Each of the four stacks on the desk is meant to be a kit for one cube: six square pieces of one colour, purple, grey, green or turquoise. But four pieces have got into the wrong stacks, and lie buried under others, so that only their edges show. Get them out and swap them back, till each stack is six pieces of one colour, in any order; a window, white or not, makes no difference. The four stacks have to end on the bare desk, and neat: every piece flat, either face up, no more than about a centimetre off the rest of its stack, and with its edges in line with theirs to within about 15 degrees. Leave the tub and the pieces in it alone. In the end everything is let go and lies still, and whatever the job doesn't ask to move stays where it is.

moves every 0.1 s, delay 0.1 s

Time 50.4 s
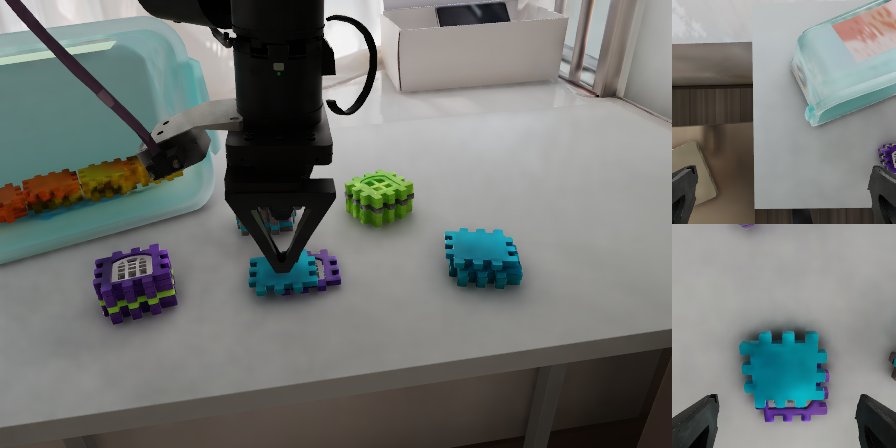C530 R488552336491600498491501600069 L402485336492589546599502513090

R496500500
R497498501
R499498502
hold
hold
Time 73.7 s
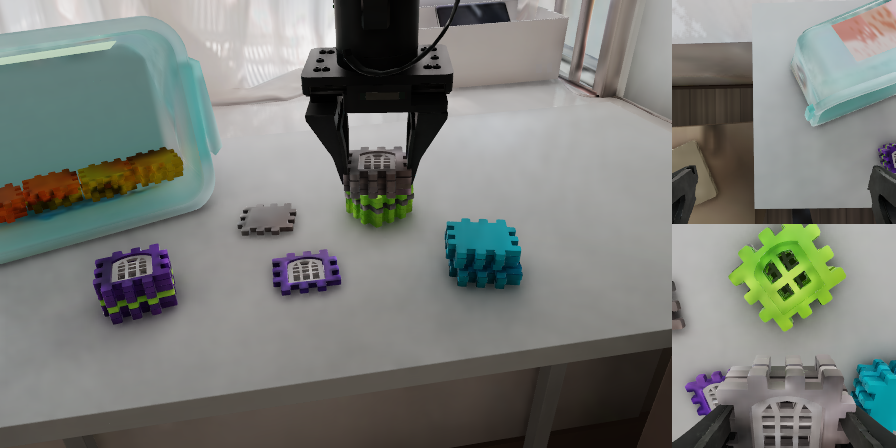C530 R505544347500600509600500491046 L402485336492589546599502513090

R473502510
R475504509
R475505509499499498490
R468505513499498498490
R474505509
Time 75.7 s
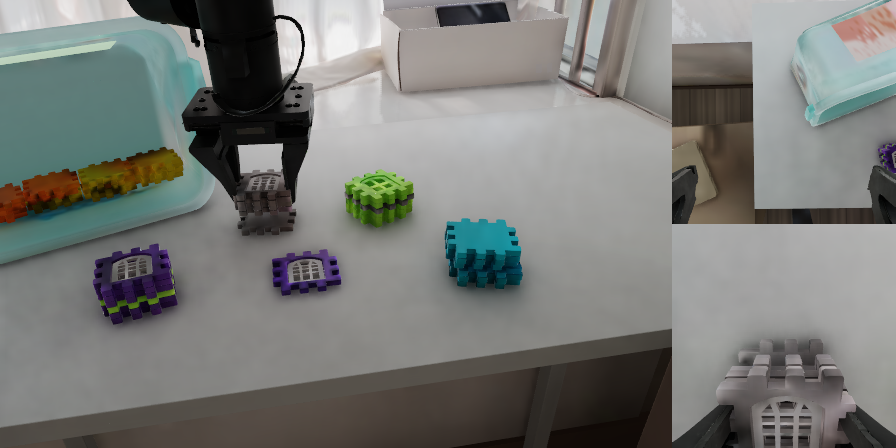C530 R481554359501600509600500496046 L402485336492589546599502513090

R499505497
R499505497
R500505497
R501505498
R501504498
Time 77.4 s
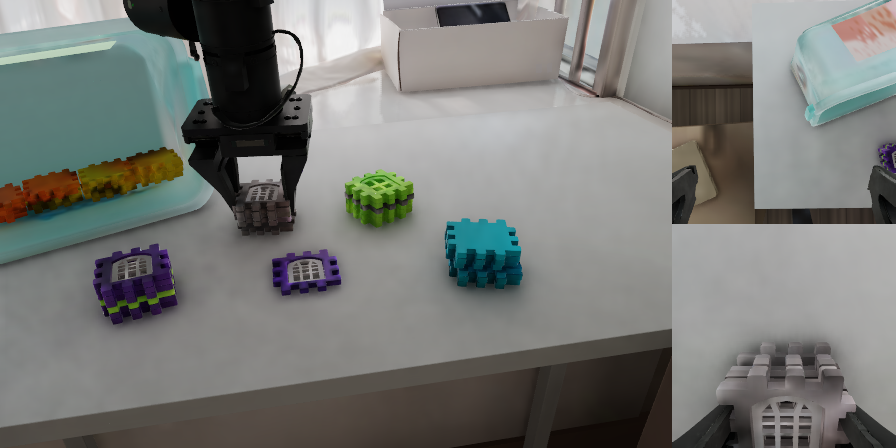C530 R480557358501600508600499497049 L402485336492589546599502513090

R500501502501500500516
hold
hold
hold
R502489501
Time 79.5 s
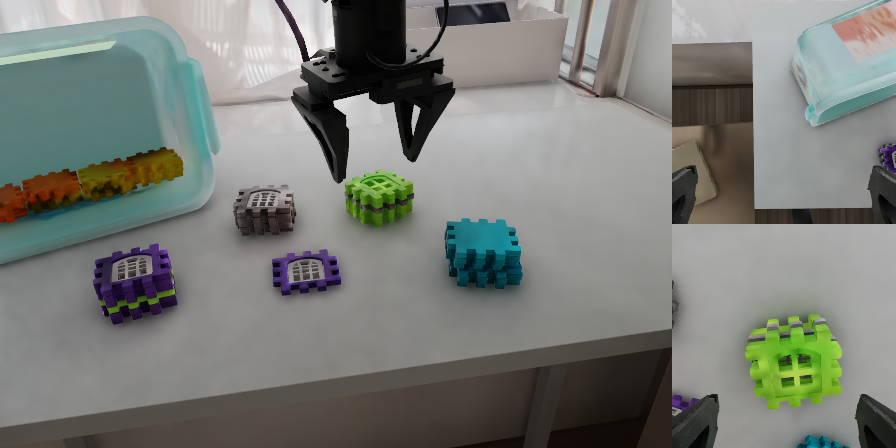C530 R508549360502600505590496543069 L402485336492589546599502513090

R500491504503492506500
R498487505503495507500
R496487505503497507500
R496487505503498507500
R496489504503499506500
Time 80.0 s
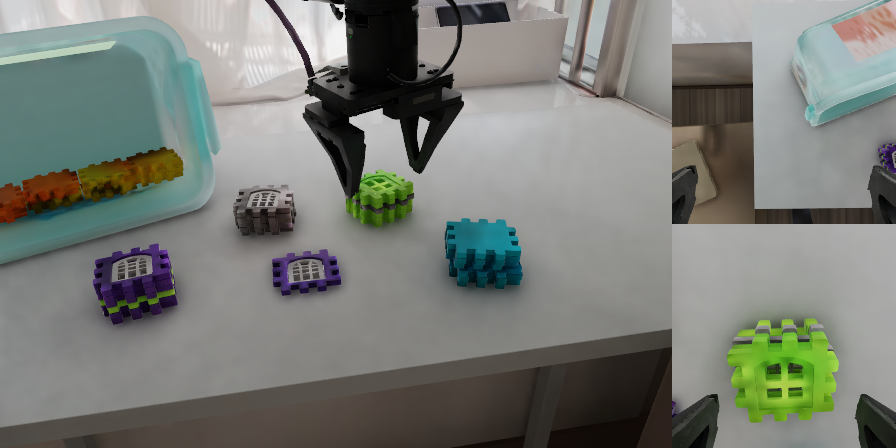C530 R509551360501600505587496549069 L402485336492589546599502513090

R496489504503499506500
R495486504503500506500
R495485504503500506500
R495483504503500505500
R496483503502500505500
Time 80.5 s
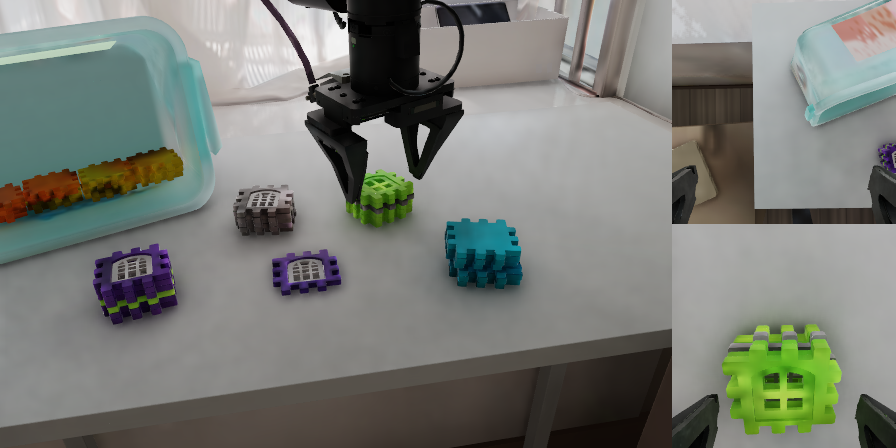C530 R510553360501600506586497551069 L402485336492589546599502513090

R496483503502501505500
R495483503502501505500
R496484503502501505500
R497489502501500503500
R498495501
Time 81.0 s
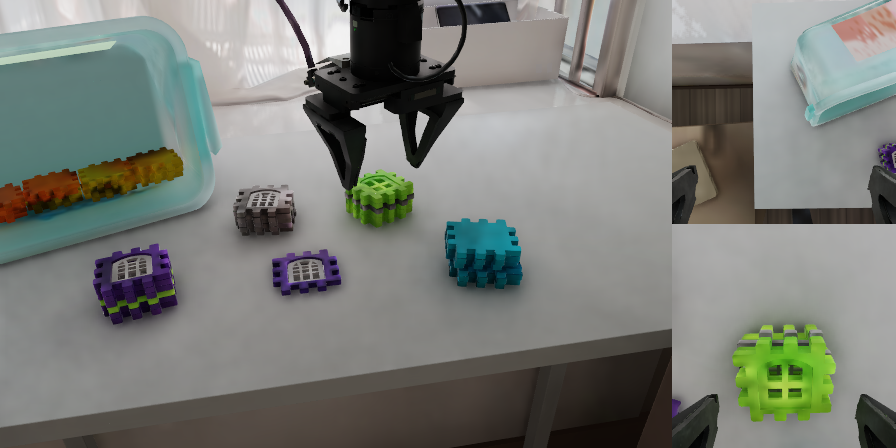C530 R509550361497600508586499550069 L402485336492589546599502513090

hold
hold
hold
hold
hold
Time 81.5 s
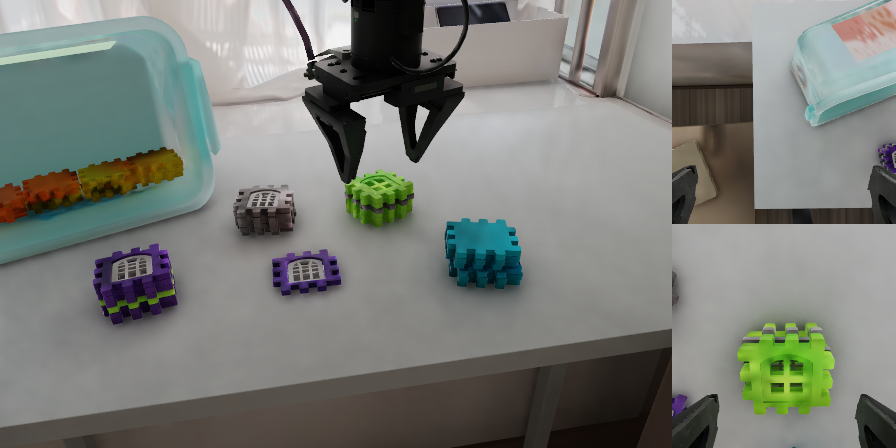C530 R509548361496600508586500550069 L402485336492589546599502513090

R500502500
R501503500
R501503499
R500508500
R500513500500499500500
R499515500
R500518499
R501520498
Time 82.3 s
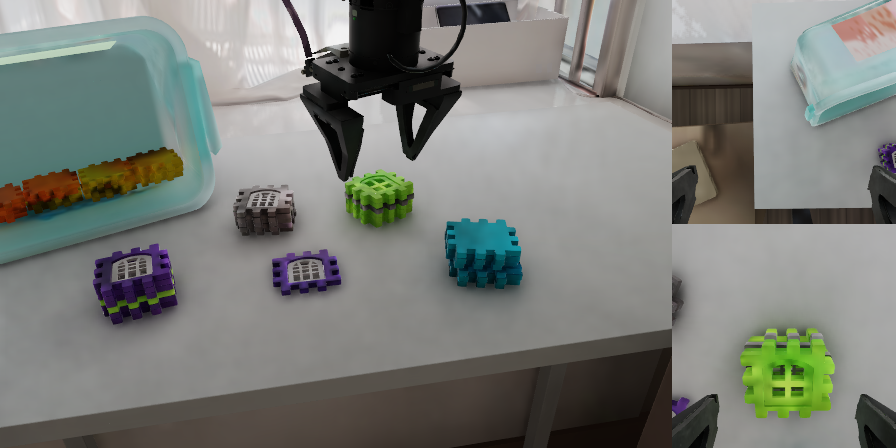C530 R508549362495599509586500551069 L402485336492589546599502513090

R502522497498499498500
R502521497498499498500
R503520497
R503519497
R503516496
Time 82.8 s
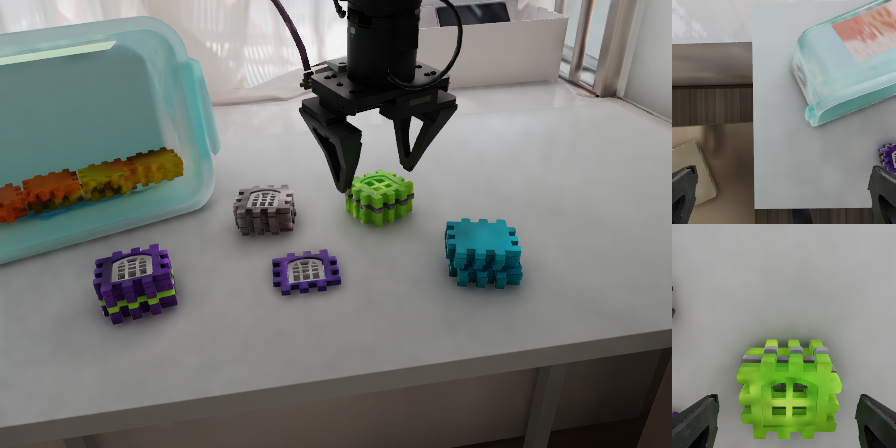C530 R507552362495600509586500552069 L402485336492589546599502513090

R503514496
R503513496
R504513496
R504513496
R503511496
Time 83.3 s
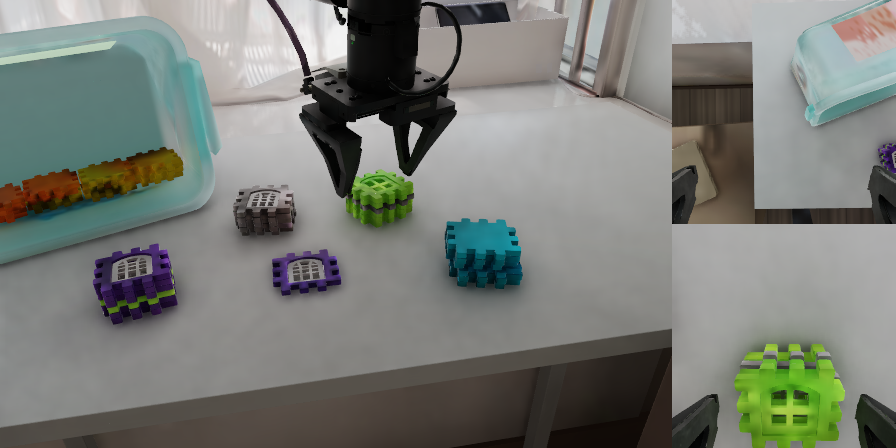C530 R508554362496600508585500552069 L402485336492589546599502513090

R502507497
hold
hold
hold
hold
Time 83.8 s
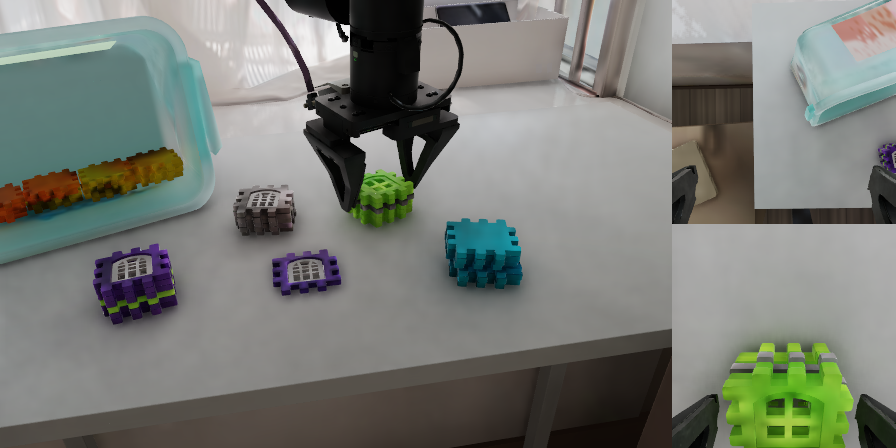C530 R508556361496600507585499552069 L402485336492589546599502513090

R500499500500500500467
R500499500500500500467
R500499500500500500483
R500499500500500500492
R500499500500500500492
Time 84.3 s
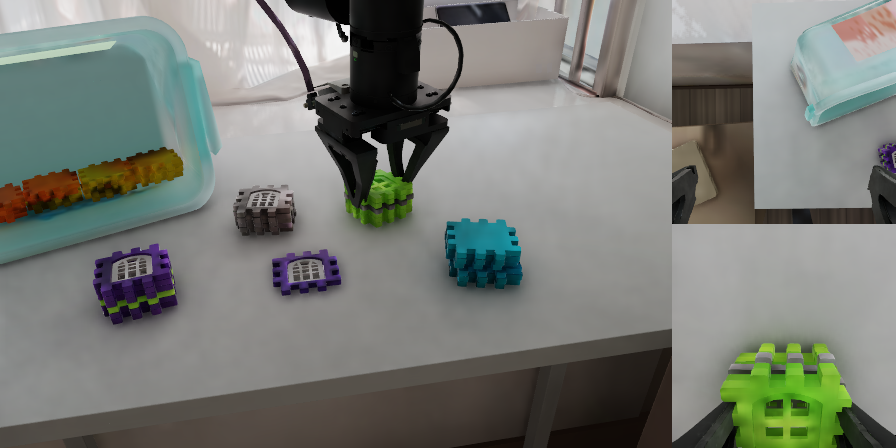C530 R508556361497600507585499552046 L402485336492589546599502513090

R499499501500500500492
R499488501
R498478501
R491470500501505501490
R484464501501511501490
R474469499501518501490
R464477494501522501490
R460490490499525499490
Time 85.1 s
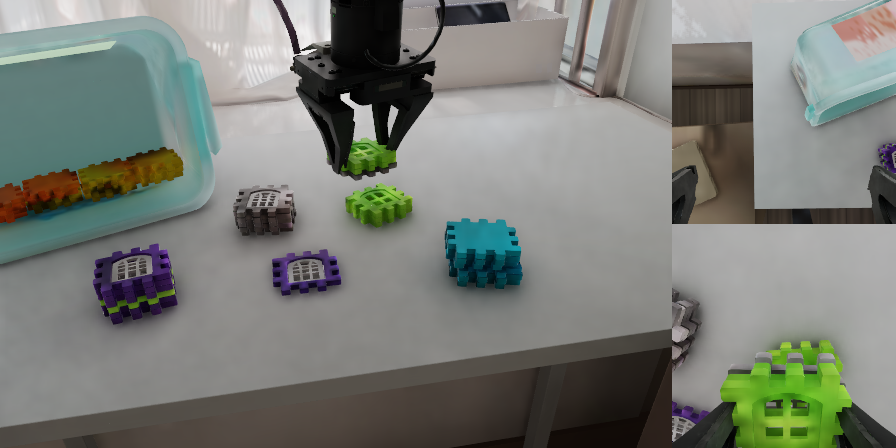C530 R502547362495599509590501544046 L402485336492589546599502513090

R463501488498526497490
R479503492498521496490
R484500495499521497490
R485497497500520497490
R481497499501519498490
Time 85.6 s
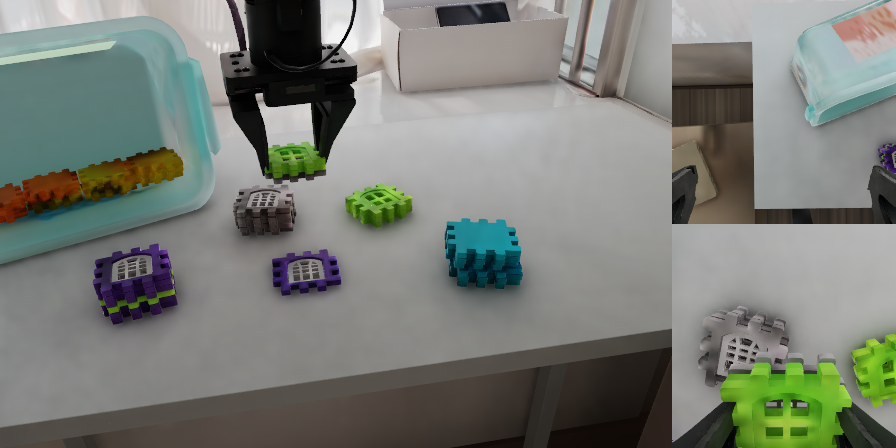C530 R488546359496600508598502522046 L402485336492589546599502513090

R487499499501514497490
R491503495500513496490
R495505497500513496490
R496506500501512497490
R498507500501510497490
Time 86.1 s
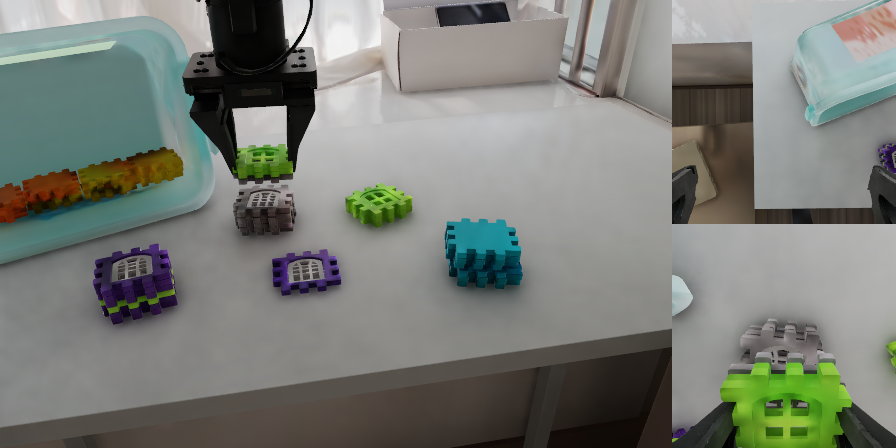C530 R481547358498600508600502506046 L402485336492589546599502513090

R498507500501507498490
R498507501502506498490
R498505501502504498490
R498505502502503499490
R498506502
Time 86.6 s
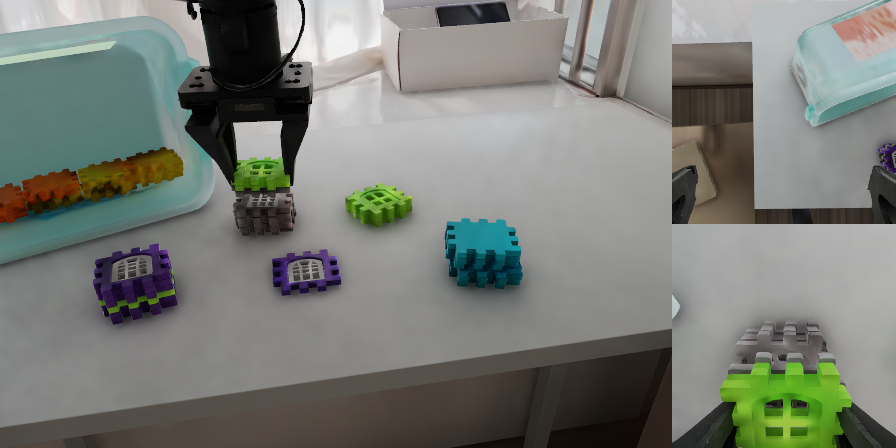C530 R481550358500600507600500499046 L402485336492589546599502513090

R498505503
R499505502
R501505501
R501505500
R501504500
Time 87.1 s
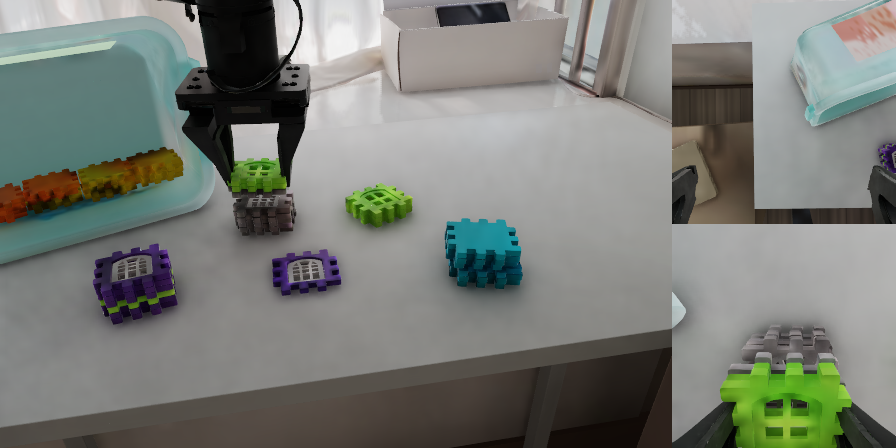C530 R480550358499600508600501498046 L402485336492589546599502513090

R502504500
R501503500
hold
hold
hold
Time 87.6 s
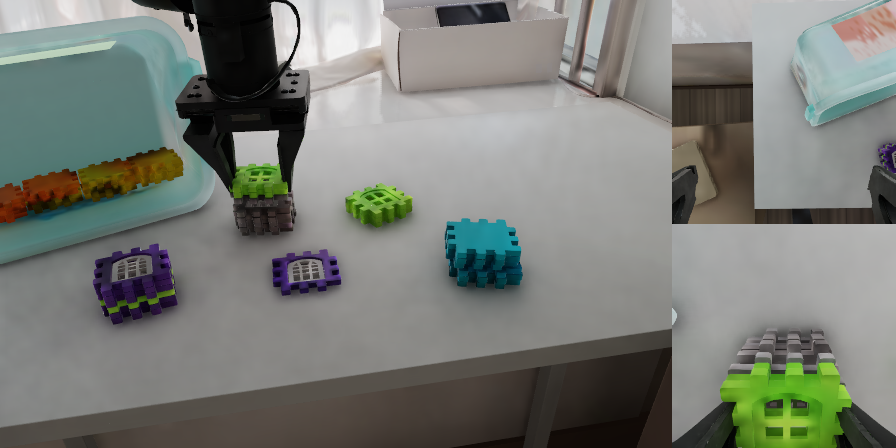C530 R480551358501600509600500497046 L402485336492589546599502513090

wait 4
R500500500
R500501500
R499502500
R499503500
R500503500
R499503500
R500503500500500500525
R500503500500500500525
R500503500500500500517
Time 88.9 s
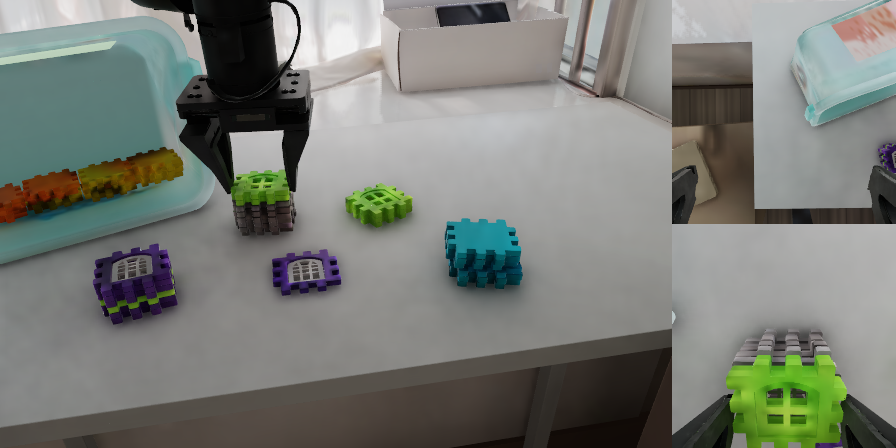C530 R480551358501600509600499497061 L402485336492589546599502513090

R500503500
R500503500
R501503499
R501502499
hold
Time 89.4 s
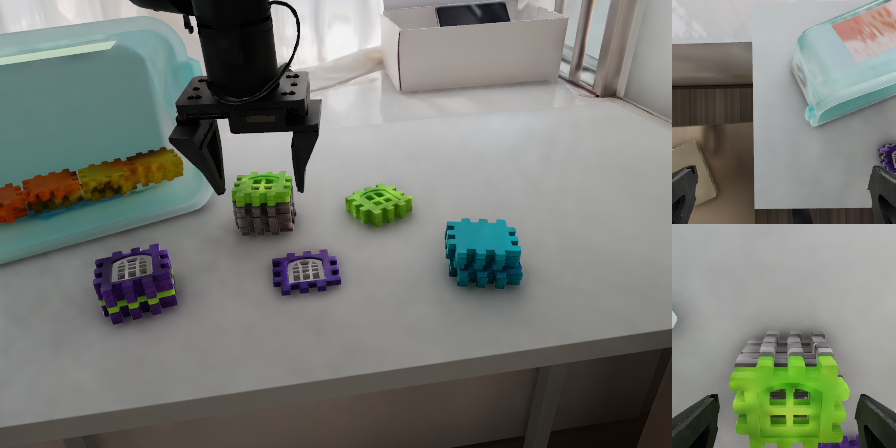C530 R480552358501600509600500497069 L402485336492589546599502513090

hold
hold
R500500500500500500467
R500500500500500500467
R500500500500500500483
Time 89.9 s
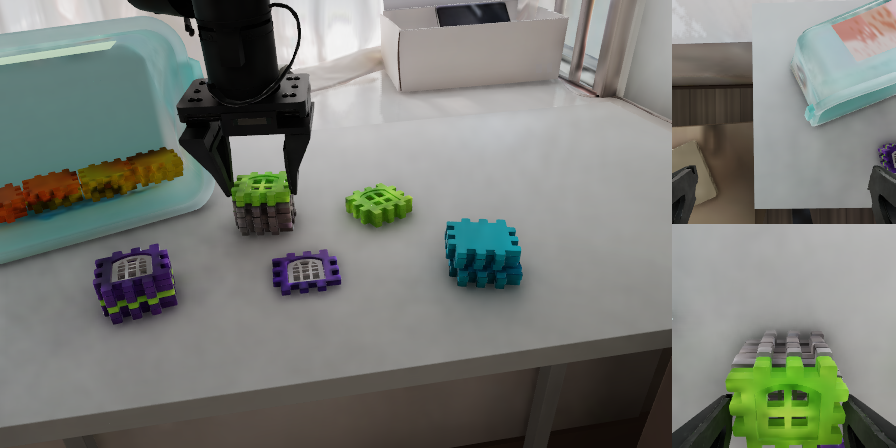C530 R480552358501600509600499497050 L402485336492589546599502513090

R500500500500500500492
R500500500500500500492
R500500500500500500492
R500489500
R501479500
R507468501500494500490
R513462502500489501490
R527468503500482500490
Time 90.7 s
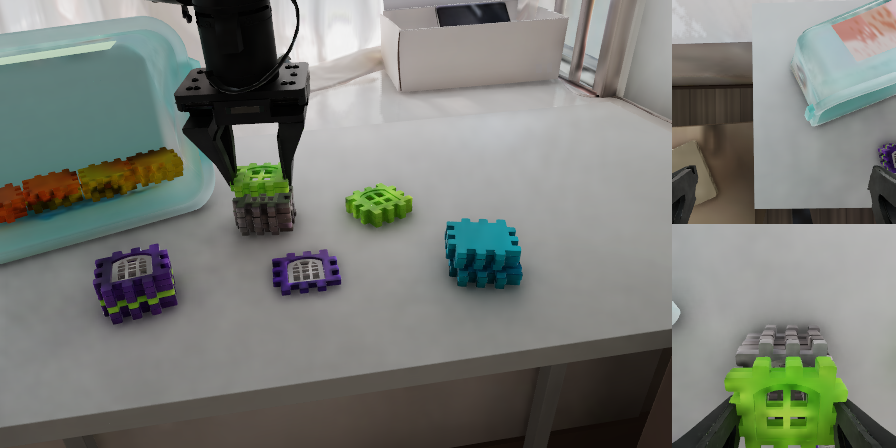C530 R481550358502600508600498499045 L402485336492589546599502513090

R537469505501478502490
R545473509502476504490
R542479513503475506490
R523483512504479508490
R515490511504479508490
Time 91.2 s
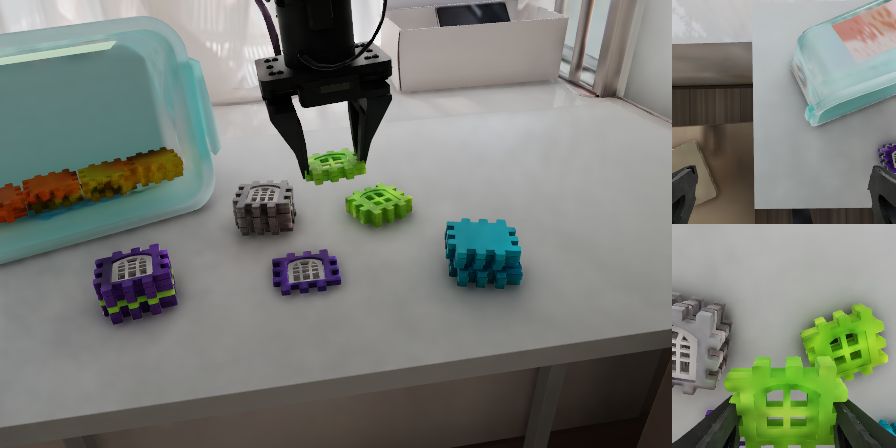C530 R499547358505600505597494522045 L402485336492589546599502513090

R512495510503480508490
R514496508503480507490
R510495509503482508490
R505494510504485508490
R500492509504487508490
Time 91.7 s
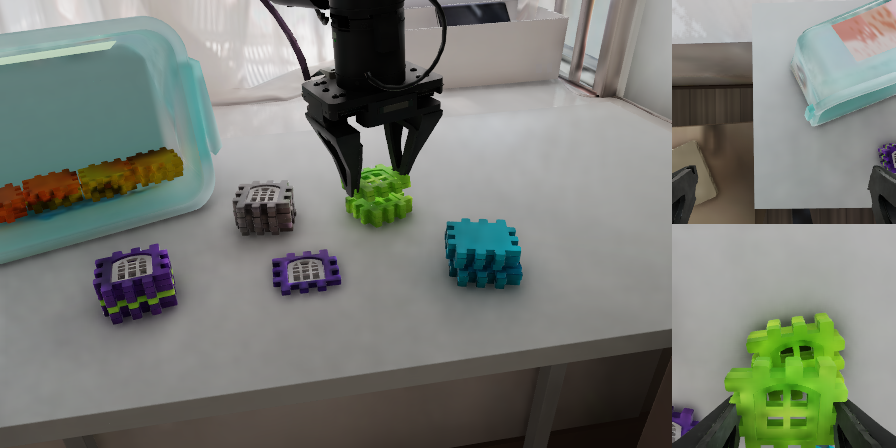C530 R508553359503600504590495543045 L402485336492589546599502513090

R496490507504490508490
R495489507503493508490
R495488507503495507490
R496489507503496507490
R497490505503496506490
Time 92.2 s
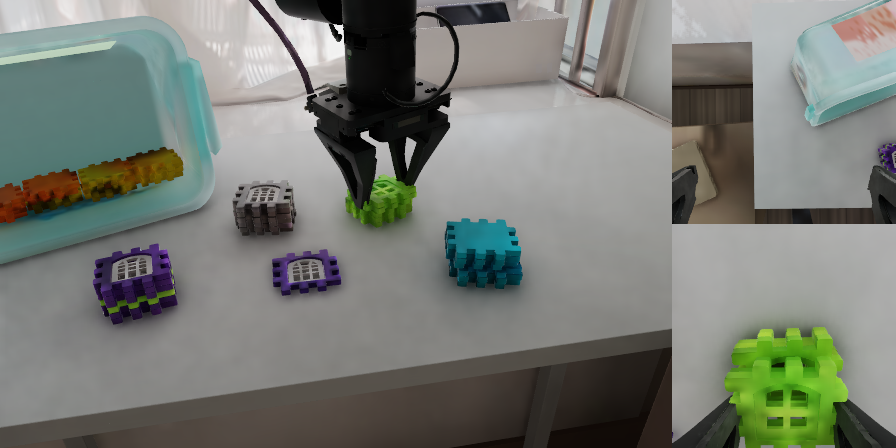C530 R509555359501600505587496550045 L402485336492589546599502513090

R497491505502497506490
R497493504502498505490
R497492504502499505490
R498492503501499505490
R498492502501499504490
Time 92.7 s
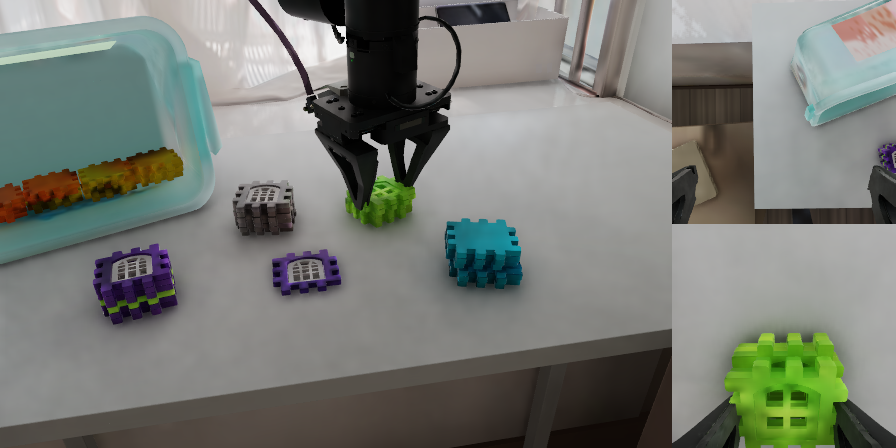C530 R509556360500600506586497552045 L402485336492589546599502513090

R498492502501499504490
R498492502501499504490
R498492502501499504490
R498492502501499504490
R498492503501500503490
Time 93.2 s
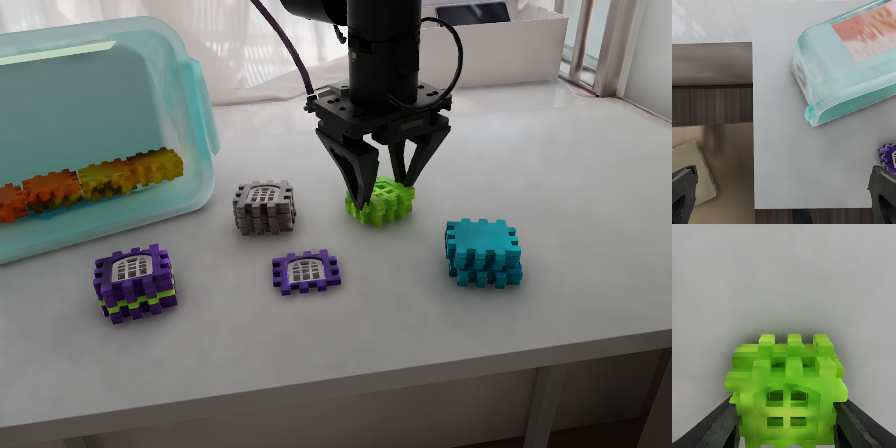C530 R509556360499600507585498552045 L402485336492589546599502513090

R498492502
R498493502
R498494501
R499497501
hold
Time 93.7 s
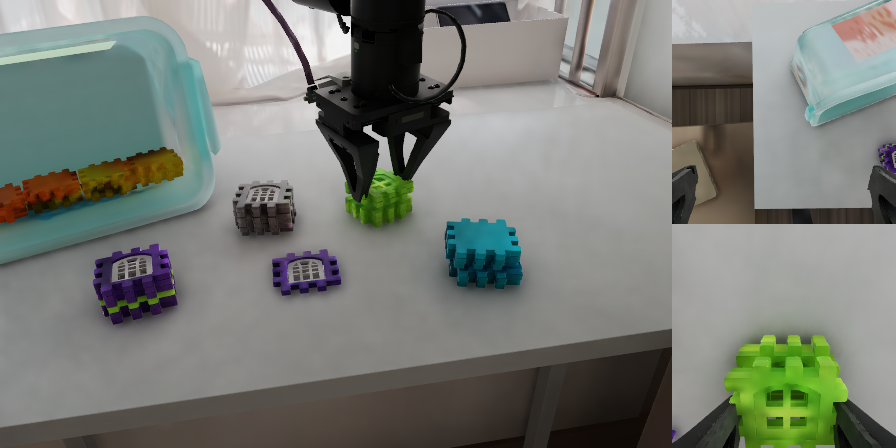C530 R508554361496600508585499552045 L402485336492589546599502513090

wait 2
R499501501
R499502501
R499503501
R499504501
R499504501
R500504500
R500504500500500500525
R500504500500500500525
R500504499499500500517
R501505499
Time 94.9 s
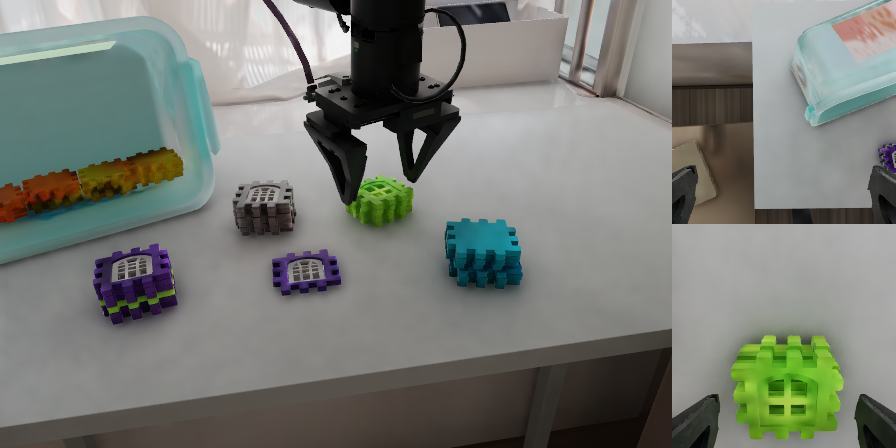C530 R508554361496600508585499552069 L402485336492589546599502513090

R501504499
R501504499
R501492499
R501481498
R493473490500506499500
R485467482501513500500
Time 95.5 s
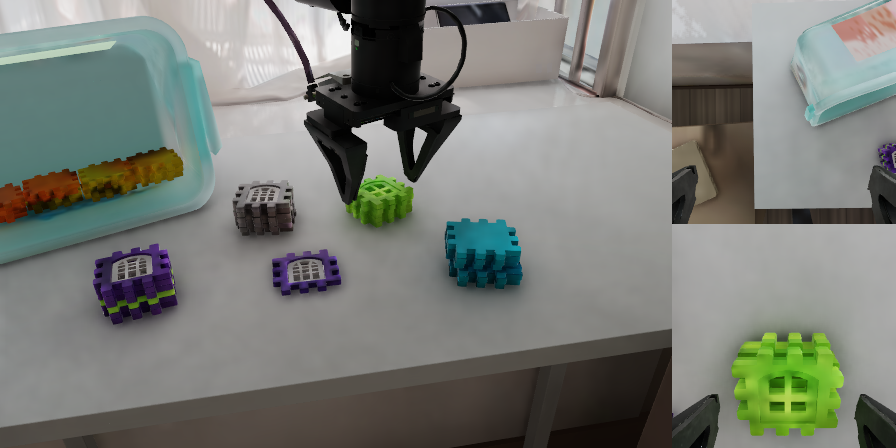C530 R509553360496600507586500552069 L402485336492589546599502513090

R478473473501518500500
R473483465501521500500
R475492466501521499500
R478499469501523499500
R482502472502523499500
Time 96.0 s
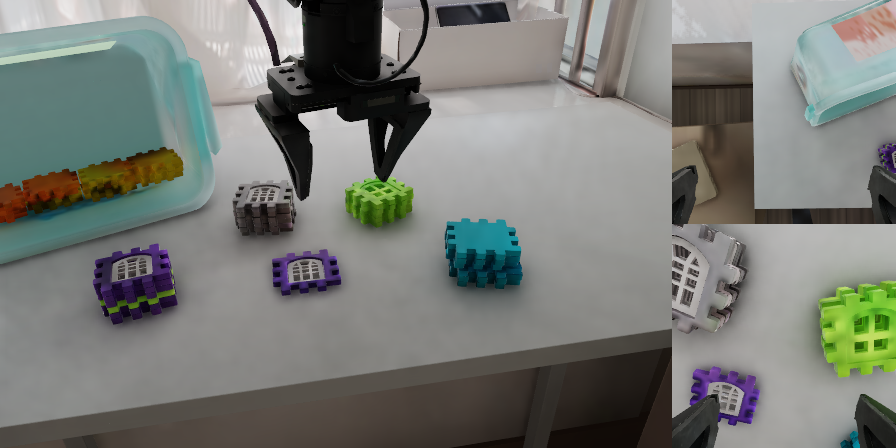C530 R497548348496600506594501535069 L402485336492589546599502513090

R484504476502522498500
R489506481502518498500
R492509487502516498500
R495513491502515498500
R497516493501513497500
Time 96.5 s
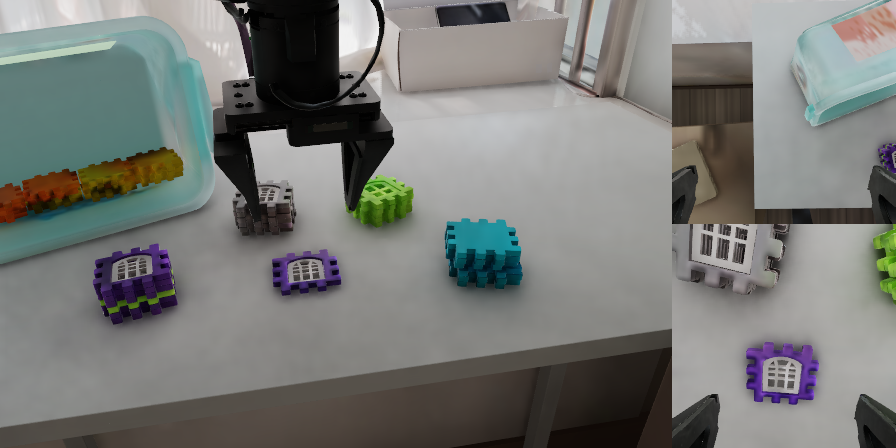C530 R491548340496600508598503518069 L402485336492589546599502513090

R499517493501511496500
R500517494501508496500
R501518496501506496500
R502519497501504496500
R502520498501503496500
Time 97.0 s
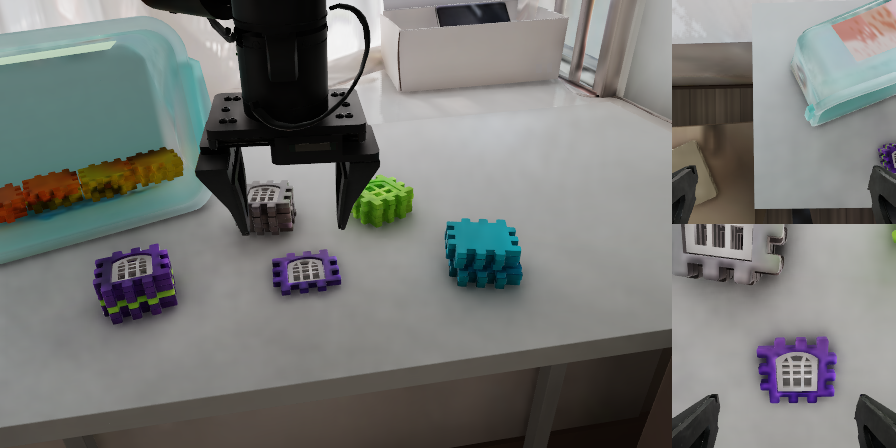C530 R489550338496600508600503508069 L402485336492589546599502513090

R503520498501503495500
R503517498501502495500
R503514498501501496500
R504511499501501496500
R504510498501501496500
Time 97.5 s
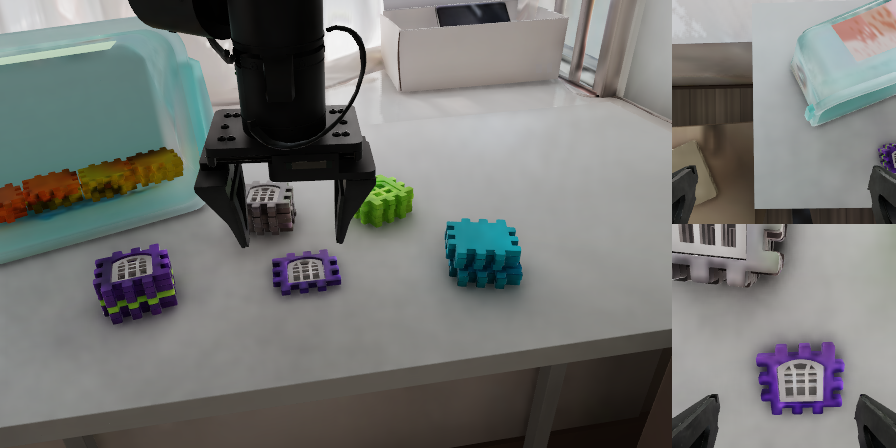C530 R489553337496600508600503506069 L402485336492589546599502513090

R504510498501501496500
R504510498501501496500
R504509499501501496500
R504507499500500497500
R502503500
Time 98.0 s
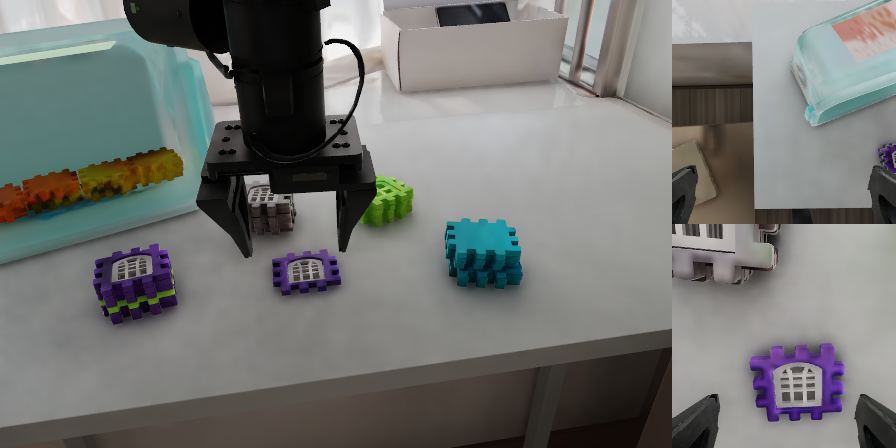C530 R490555337499600509600500505069 L402485336492589546599502513090

hold
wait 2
R501503500500499499500
R502506499500497499500
R502508499500496500500
R502509499500494500500
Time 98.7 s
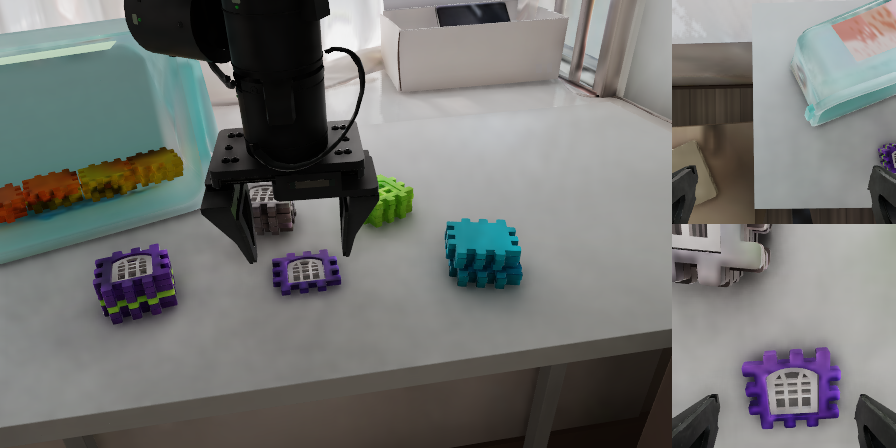C530 R490556337500600509600499506069 L402485336492589546599502513090

R500509499500494501500
R498507500500494501500
R498505501500495501500
R498503501500496501500
R498501500500497501500
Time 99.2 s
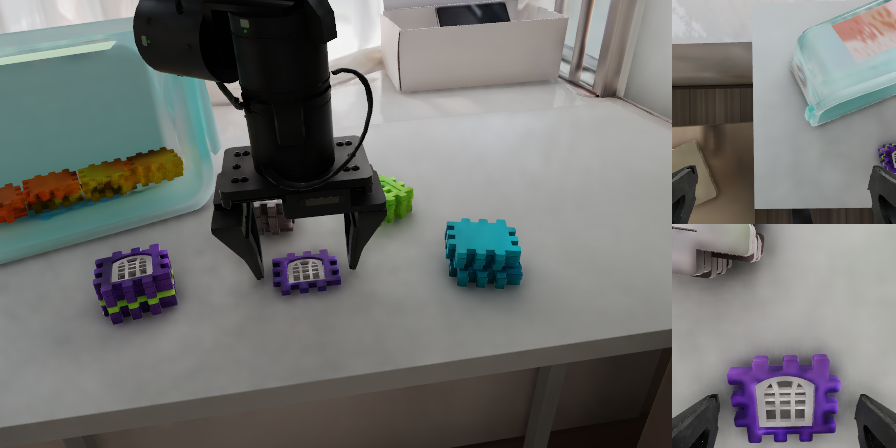C530 R491559336501600509599499510069 L402485336492589546599502513090

hold
hold
hold
R499500500500499501468
R499500500500499501468
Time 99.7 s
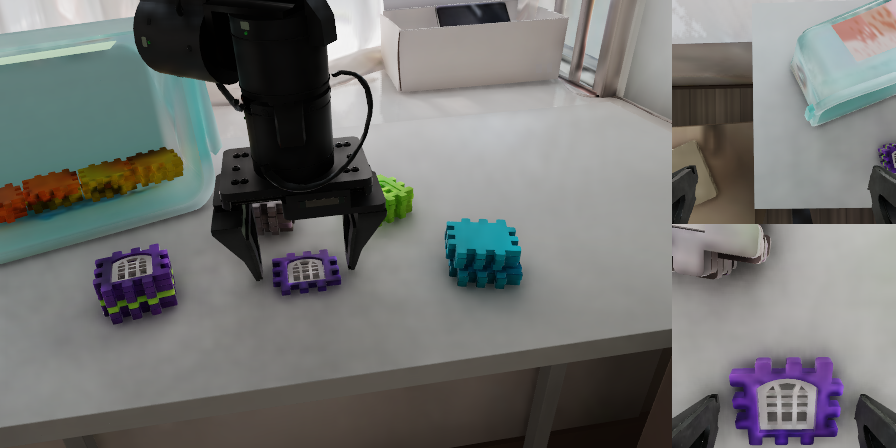C530 R491559336500600509599499512062 L402485336492589546599502513090

R499500500500500501483
R499499500500500501492
R499499500500500501492
R499499500500500501492
R500490500
R500481500
R496471499
R492460498500499501490
R476457497501497502490
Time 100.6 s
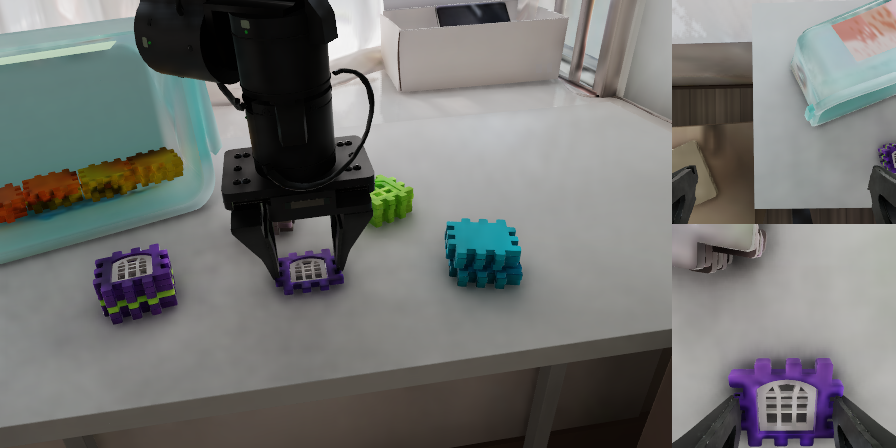C530 R491557336502600508599497513046 L402485336492589546599502513090

R464458494501495502490
R460465492500494501490
R462481489499494498490
R468494487497494495490
R470498487497495494490
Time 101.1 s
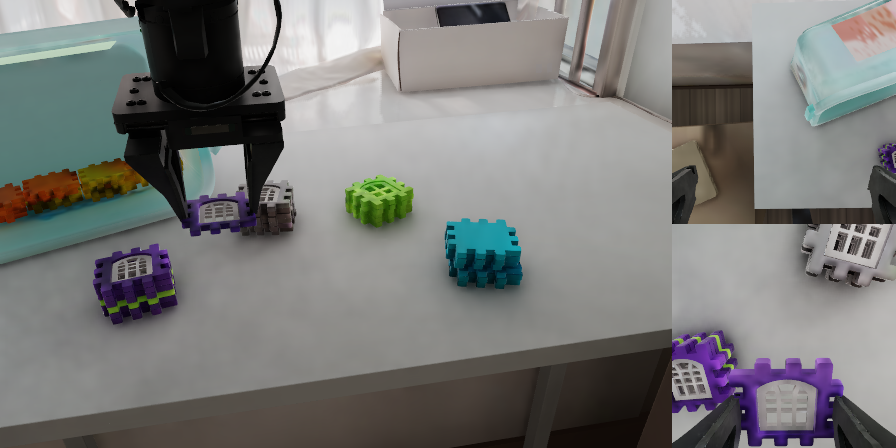C530 R474545335495599511598503521046 L402485336492589546599502513090

R477496489498496496490
R481495491498497497490
R486496492498497496490
R484498494498497497490
R487500493498497497490
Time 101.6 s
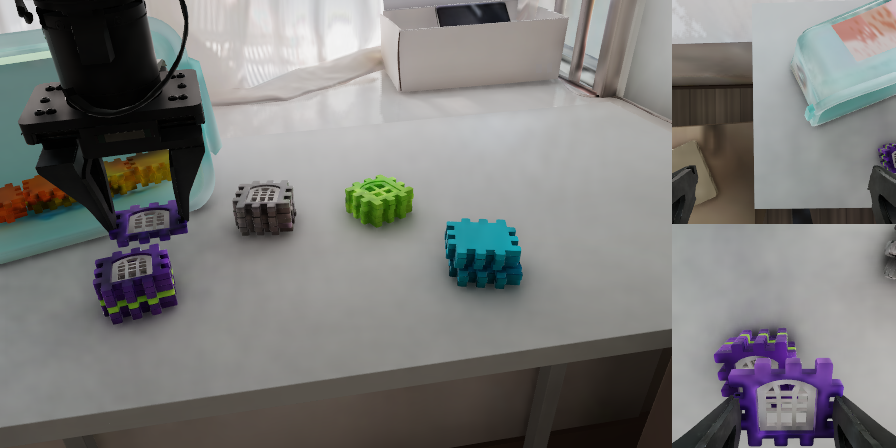C530 R463545333495599510596502527046 L402485336492589546599502513090

R496501492498498496490
R499503493498498497490
R501504495499499498490
R499506497
R497509497499499499490
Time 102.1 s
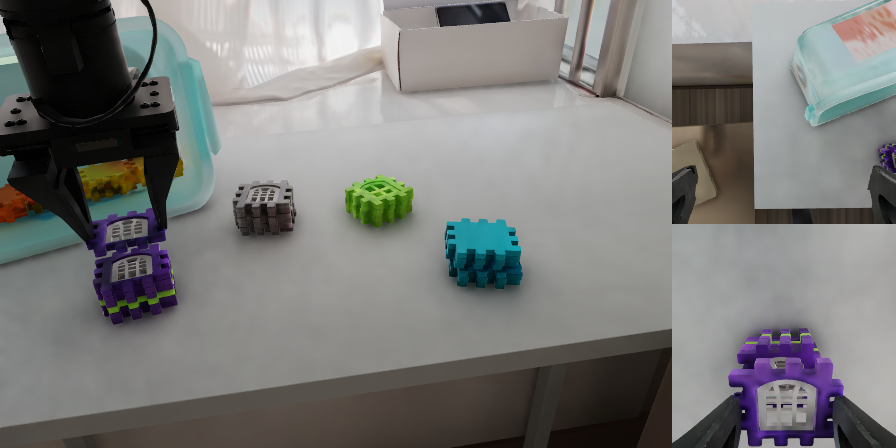C530 R460545332497600509596500529046 L402485336492589546599502513090

R497509497
R497511497
R497509498
R496504498
R497503498
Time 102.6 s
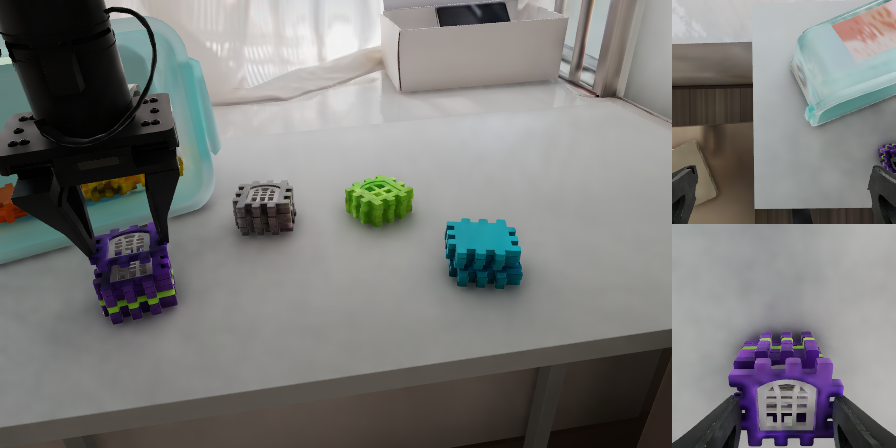C530 R459548331498600509595499530045 L402485336492589546599502513090

R498503497
R499503497
R500503497
R500503497
R500503498
R500503498
R500502499
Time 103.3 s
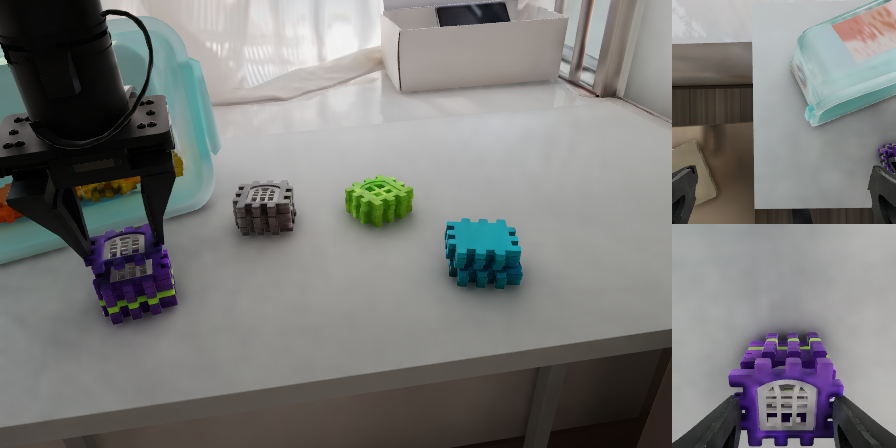C530 R459549331497600509595500530046 L402485336492589546599502513090

hold
R500498500
R500497501
R500497501
R500497500
R500497501
R499497501
R499497501
R499497501
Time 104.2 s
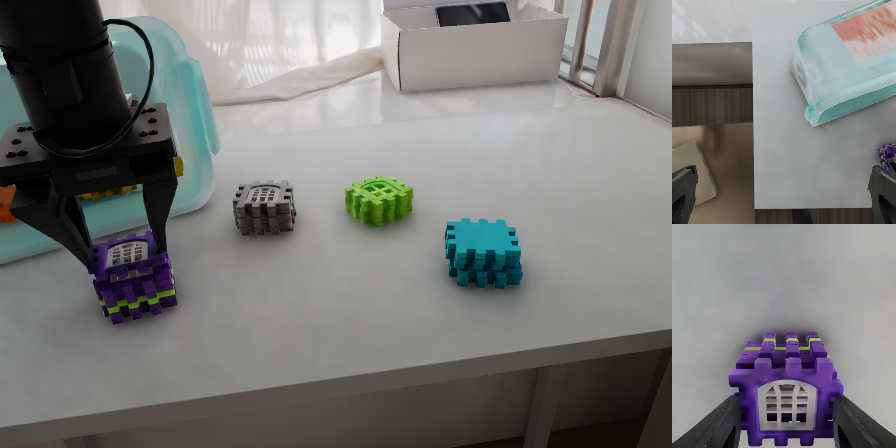C530 R459550331498600508595499530046 L402485336492589546599502513090

hold
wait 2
R501501499
R502503498
R502504498
R501503498
